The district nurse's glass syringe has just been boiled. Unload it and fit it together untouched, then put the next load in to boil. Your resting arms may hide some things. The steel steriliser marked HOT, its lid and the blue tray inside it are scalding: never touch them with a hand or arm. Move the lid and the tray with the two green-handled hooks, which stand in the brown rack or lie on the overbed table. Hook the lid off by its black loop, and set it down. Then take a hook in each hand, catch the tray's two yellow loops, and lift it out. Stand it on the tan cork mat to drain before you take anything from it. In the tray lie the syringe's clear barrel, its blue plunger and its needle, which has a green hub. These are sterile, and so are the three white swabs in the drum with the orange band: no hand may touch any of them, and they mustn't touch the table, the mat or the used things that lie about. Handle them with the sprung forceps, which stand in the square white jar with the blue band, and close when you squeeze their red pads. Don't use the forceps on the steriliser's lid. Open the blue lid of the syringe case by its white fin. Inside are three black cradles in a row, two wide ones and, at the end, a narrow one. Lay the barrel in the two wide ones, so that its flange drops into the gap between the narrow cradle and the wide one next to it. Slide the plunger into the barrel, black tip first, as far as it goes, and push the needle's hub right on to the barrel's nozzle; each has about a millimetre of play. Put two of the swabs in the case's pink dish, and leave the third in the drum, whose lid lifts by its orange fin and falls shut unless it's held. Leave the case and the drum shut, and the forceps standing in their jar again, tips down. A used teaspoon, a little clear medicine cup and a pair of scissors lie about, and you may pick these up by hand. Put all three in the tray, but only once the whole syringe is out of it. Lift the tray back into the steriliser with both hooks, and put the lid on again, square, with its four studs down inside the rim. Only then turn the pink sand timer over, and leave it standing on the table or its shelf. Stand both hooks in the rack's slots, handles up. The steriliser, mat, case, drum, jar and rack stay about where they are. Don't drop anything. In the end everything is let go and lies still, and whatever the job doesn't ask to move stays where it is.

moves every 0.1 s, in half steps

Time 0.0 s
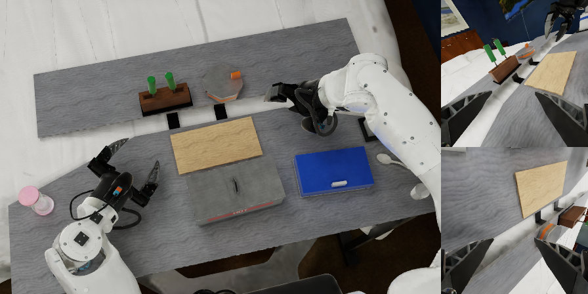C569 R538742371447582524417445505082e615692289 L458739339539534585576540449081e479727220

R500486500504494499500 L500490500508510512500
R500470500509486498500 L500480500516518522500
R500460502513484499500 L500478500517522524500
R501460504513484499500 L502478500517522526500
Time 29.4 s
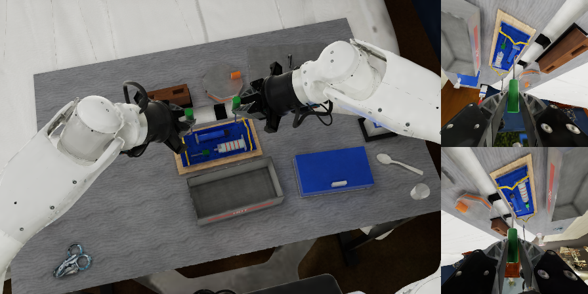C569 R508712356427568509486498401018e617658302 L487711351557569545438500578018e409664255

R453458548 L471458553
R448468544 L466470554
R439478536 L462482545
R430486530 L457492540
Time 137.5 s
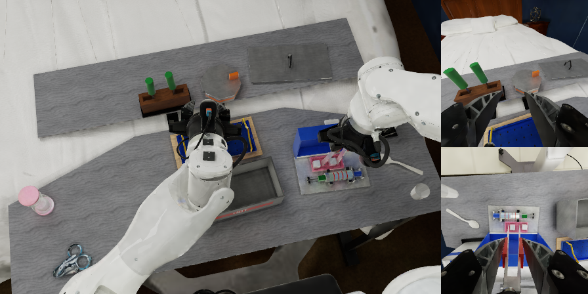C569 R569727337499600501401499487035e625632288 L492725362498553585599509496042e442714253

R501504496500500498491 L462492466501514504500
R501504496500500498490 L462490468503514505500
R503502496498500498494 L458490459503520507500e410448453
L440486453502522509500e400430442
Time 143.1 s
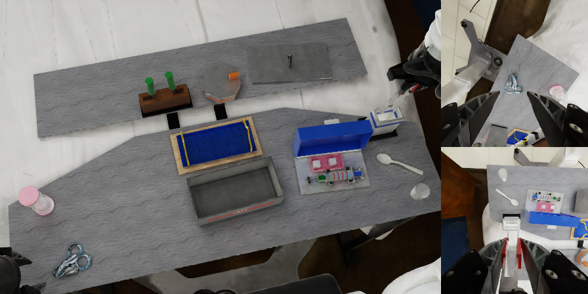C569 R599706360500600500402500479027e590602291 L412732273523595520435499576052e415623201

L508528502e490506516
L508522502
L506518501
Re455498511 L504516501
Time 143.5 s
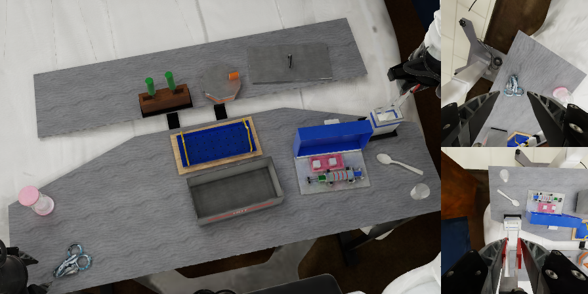C569 R599706360500600500402500479027e586602292 L413736273523595520435500576052e414624203

Re450498512 L502516500
R504500499 L502516500
L502516500
L500512498
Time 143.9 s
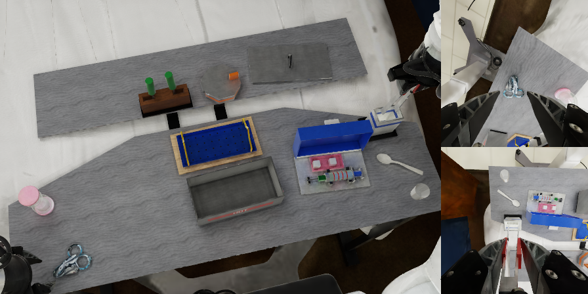C569 R599706360501600500402501479027e582601293 L414739274524595520435500576052e412626204

Re472502506 L498506498
Re472502506 L498504498
hold
hold
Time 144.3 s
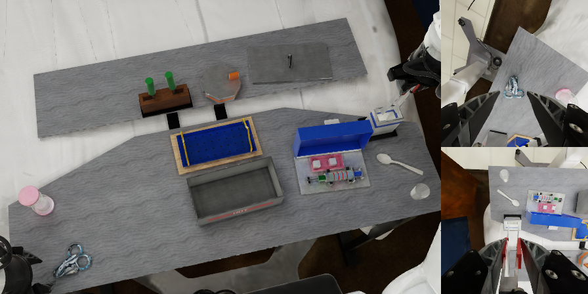C569 R599706360501600500402501479027e579602294 L414739274524595520435500576052e412626204

hold
hold
hold
hold
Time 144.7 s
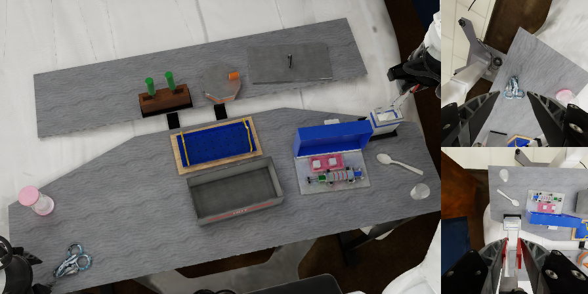C569 R599706360500600500402500479027e579602294 L414739274523595520435500576052e412627204

hold
hold
R504508501 L509522504500496500500
R508518500 L517542508500492500500
R506536499 L525548505500492498500
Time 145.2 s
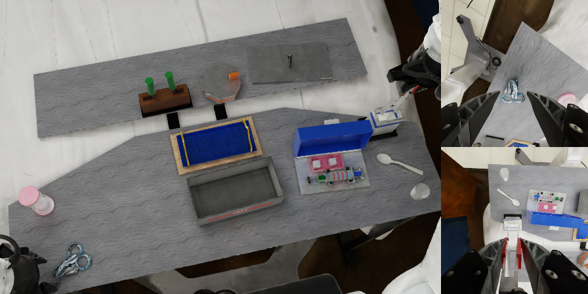C569 R599708360500600501402500479027e579603295 L415745275522595521433499574052e410630205

R504550499 L523544507500494498500
R501558496 L517538506
R499560496 L513534507
R499558496 L504518503500500500469
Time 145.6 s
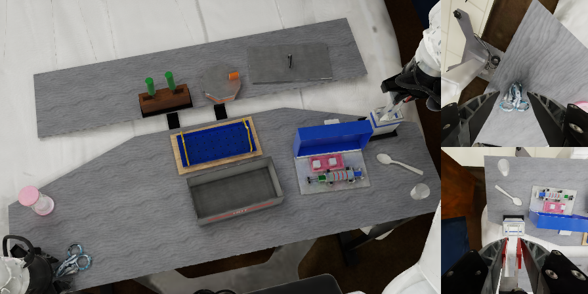C569 R600719360500600501402501479027e579607299 L418752276522595522431500573046e408635207

R498556498 L502504500500500500469
R498544498 L500500502500500500481
R500532500 L500500500500500500490
R500514502500498500521 L500498500500500500490
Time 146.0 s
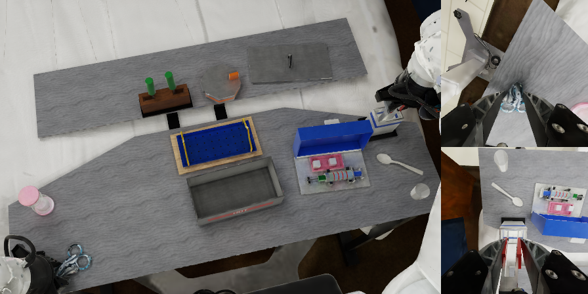C569 R600727360500600500402500479032e579611302 L418752276522595521431500572031e407635207

R500504502500498500521 L500498500500500500490
R500500502502500500512
hold
hold
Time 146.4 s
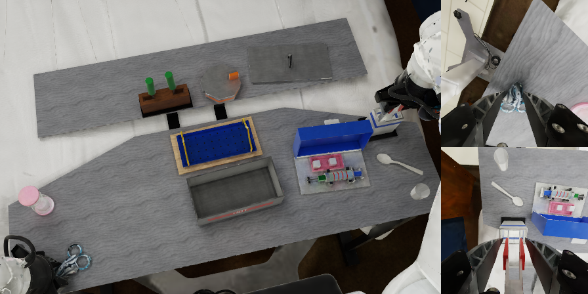C569 R600727360500600501402500479047e580611303 L418752276522595521431500572031e407635207

hold
hold
hold
hold
L500470500
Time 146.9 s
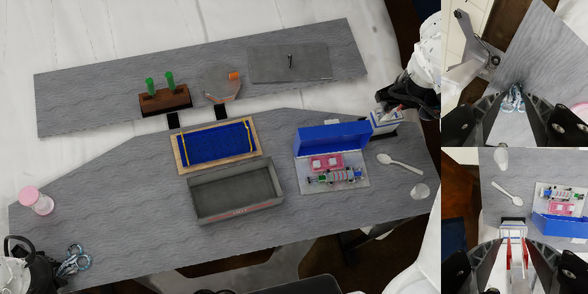C569 R600727360500600501402500479047e580611302 L418751276522595521431500572031e408634207

L500440500
L497446505
R500470500 L499442504
R500442500502500500500 L502426502
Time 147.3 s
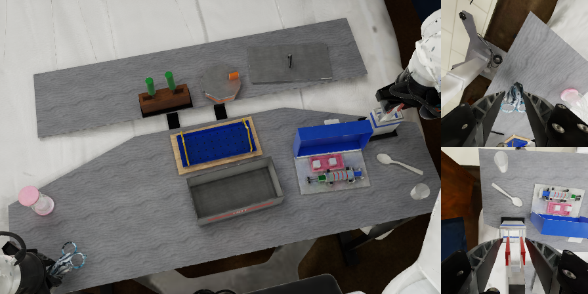C569 R600724360500600501402500479047e580609301 L419739276523595521431501572031e412627204

R501426504506500499500 L504424511e531450488
R502426502507500497500 L513434517e524460495
R502428500 L531454527500506500490
R502430500504500499500 L545466540500510500490
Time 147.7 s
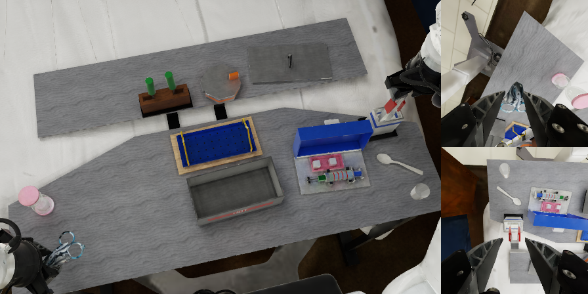C569 R600710360501600504402502479047e578602294 L423727280523595520432500574031e415621203

R502452502 L536480532502510500490
R474478499506504501500 L540494535502510500490
R448496495508508502500 L547504540500508500490
R434498494510506502500 L559506549500512498490
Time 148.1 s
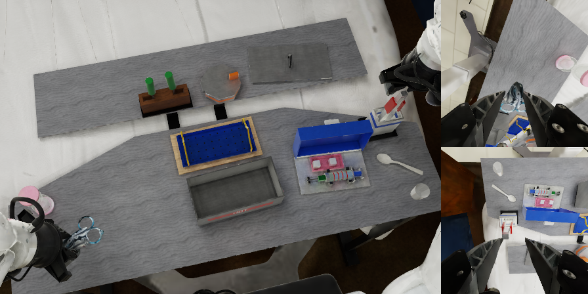C569 R593705360500600509401501483047e575598290 L432726287524595519437500578031e411627207

R456498495506502501500 L536504532500508498490
R460504496504504501500 L536502534502508498490
R451512498506506501500 L542504543500508502490
R440516494505504503500 L559504551500510498490
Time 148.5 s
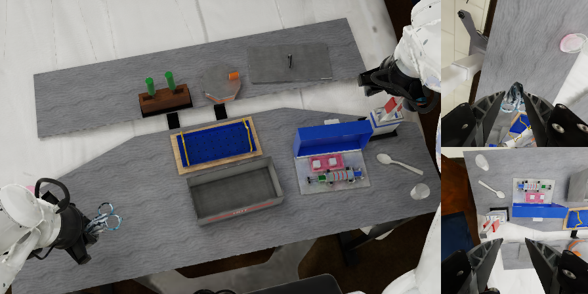C569 R583707360498599514401500487047e569597289 L440727295524596517442500582031e406638213

R462510494 L540502535503506496490e482556529
R466520495 L538504534502506498490e493512542
R460534498 L542506541500508502490
R451546492 L559510549498510500490
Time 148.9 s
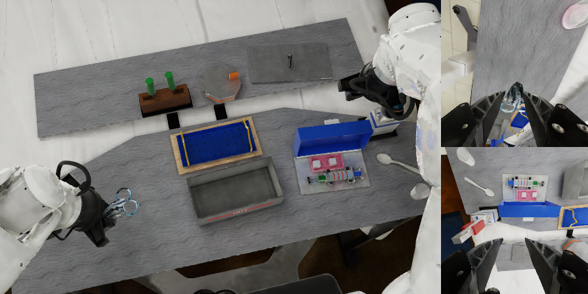C569 R575712359497599515401499487047e564598289 L449727303526595517446500584031e404641223

R469530494 L543510531498508500490e511454574
R475534493 L537510528498508502490
R470544496 L542508541500508500490
R463554492 L551506549502512500490
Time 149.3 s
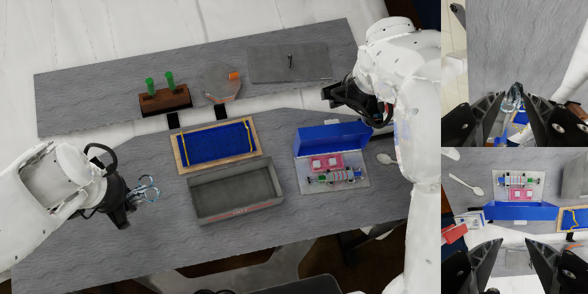C569 R569719359497599515401499487047e560600292 L458728311528595515451500587031e407633239

R477536495e495514515 L530506531500506502490
R487532495e503512515 L532506531500506502490
R490534498 L544506542500508500490
R489542496 L553506550500510500490
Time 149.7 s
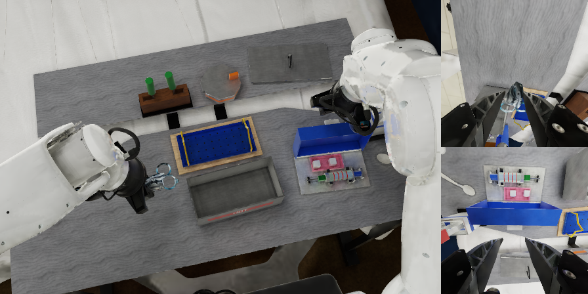C569 R566726358498599515401500487047e559604295 L467729318528595513457500590031e412630251

R495528497 L532506533
R496530499 L532504533502506500490
R497536504 L544504544500508500490
R498546498 L555504552500510500490
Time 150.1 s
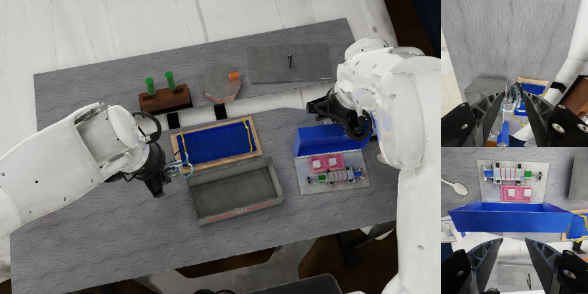C569 R565733358498599515401500487047e559607299 L476729326529595512462500592031e419629262

R500532498 L534506534500506500490
R500514498 L532506531500506500490
L544506542500508500490
L555504550502510500490
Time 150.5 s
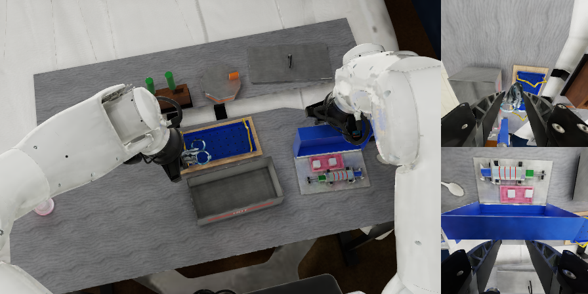C569 R565735358498599514401500487047e559609300 L485730334529595510467500594031e426630272

L534504534
L534504534500506500490
L544504542500508500490
L555504550500510500490
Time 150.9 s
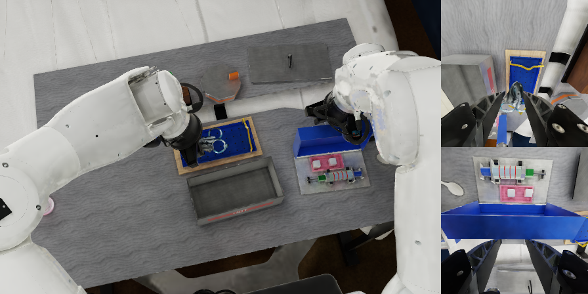C569 R565735358498599514401500487047e559609300 L493731341530595508473500596031e434632280

L532504533
L526512530502504500490
L528520532502506500490
L533520529500506500490e547512528
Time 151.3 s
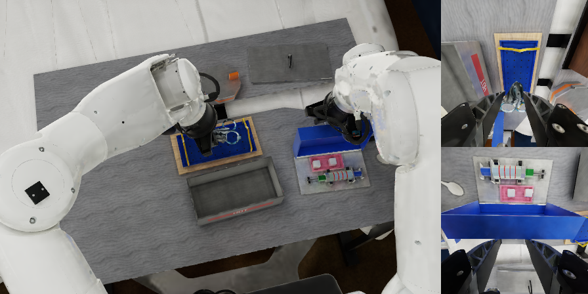C569 R565735358498599514401500487047e559609300 L501734347530595507477500597031e442635286

L518514522e537504518
L504518511
L499524506
L499524504
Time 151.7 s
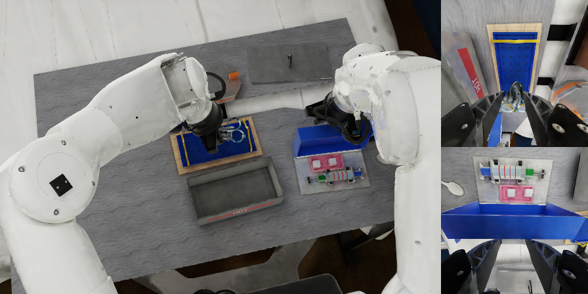C569 R565735358498599514401500487047e559609300 L503737349530595507477500597031e446636289

L497520504
L497516504
L497514504e513496505
L497514504e517494506
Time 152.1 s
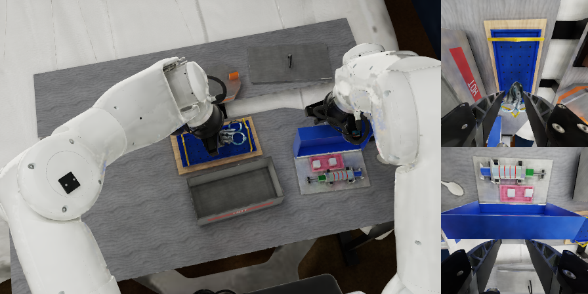C569 R565735358498599514401500487047e559609300 L503740349531595506477501597031e448637290

L493512507
L494510507
L497506504
L498504502
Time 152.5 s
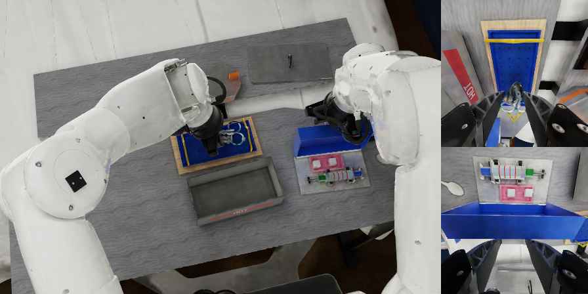C569 R565735358498599514401500487047e559609300 L503742350530595507477500597031e449638290

hold
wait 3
R503494476 L499518504
R506488452 L499536504
R507482436 L504540501
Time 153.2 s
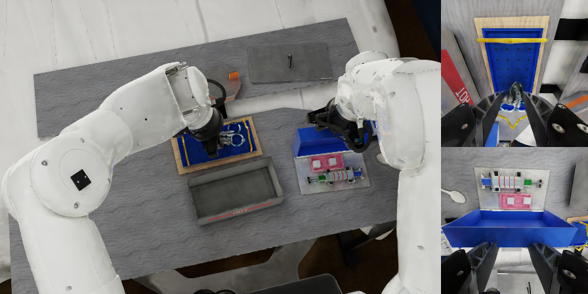C569 R565734352497599515401499487047e559606297 L503746350530595507477500597031e450640291

R509478438 L508532502
R511486437 L505516503500502498514e521500506
R511494437 L502506502500502498512e518488504
R511506435e516480481 L493498505502500502508
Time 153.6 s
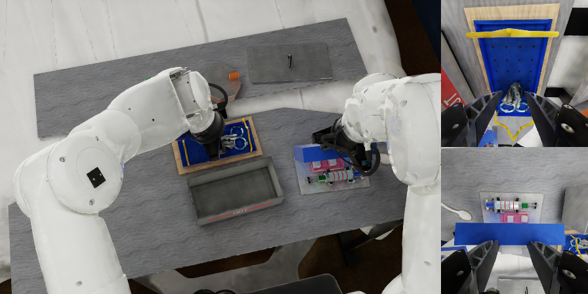C569 R567732340498599515401500487047e559601292 L504750350531595507478501598042e453641292

R511514437e519486488 L497496504
R506522442 L500468502
R505528448 L498440500
R504524460 L499440504
